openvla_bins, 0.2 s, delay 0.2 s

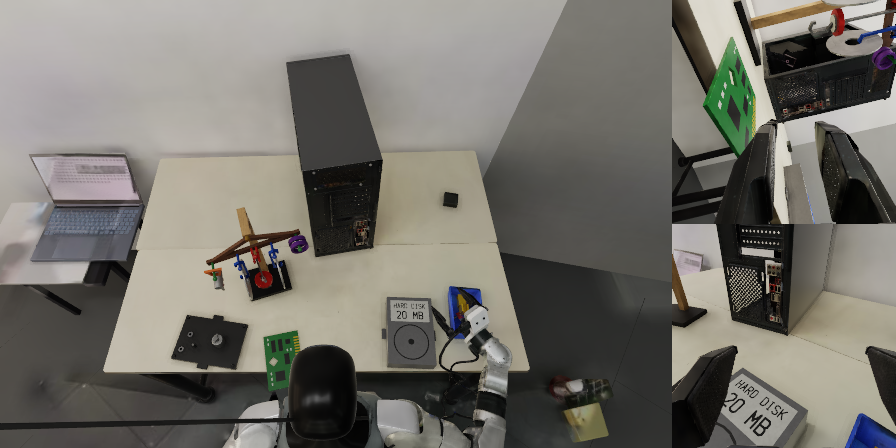R 282 196 1003, -52 -67 53, 85 -48 23, 81. L -160 443 1016, 1 -89 46, 19 -45 -87, 23. Camera 1147, -3 -53 -85

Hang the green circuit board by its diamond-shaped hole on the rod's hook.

128 128 128 128 128 128 255 130 132 134 126 135 122 69
